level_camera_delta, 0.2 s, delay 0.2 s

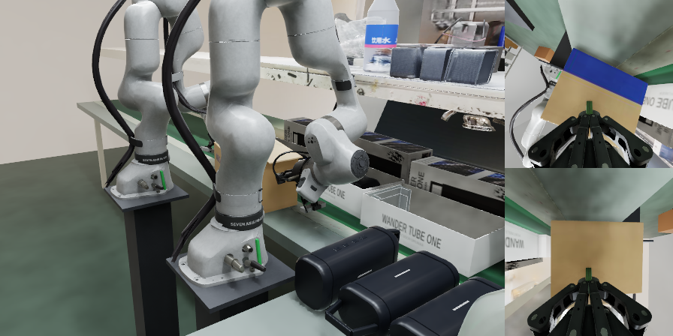R 84 421 1204, -51 37 78, -82 5 -57, 0. L -70 419 1475, 39 45 -80, 73 38 57, 0. Camera 542, 0 31 95, 100 0 0

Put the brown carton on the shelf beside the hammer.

R469411508509488506501 L472412462490511500499
